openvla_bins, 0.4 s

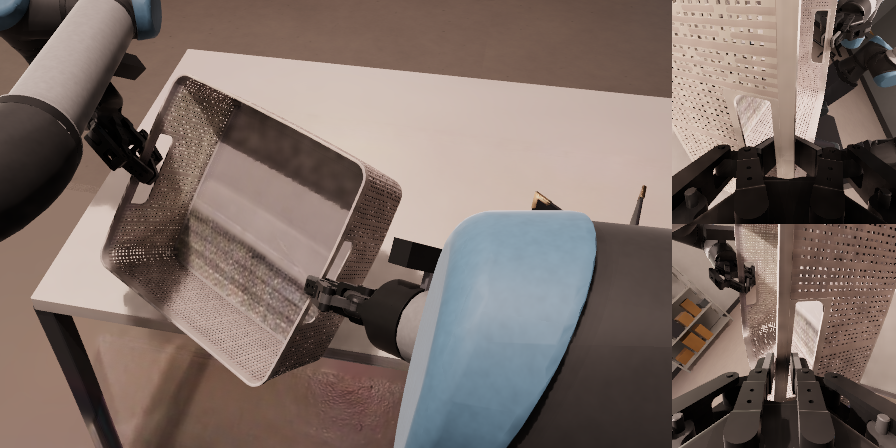R -12 74 816, -63 -17 76, 74 18 65, 15. L -258 -67 982, 62 78 -11, -27 8 -96, 6. Camera 811, 0 -75 -66

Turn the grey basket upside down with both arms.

127 136 136 128 128 128 1 128 137 135 128 128 128 0
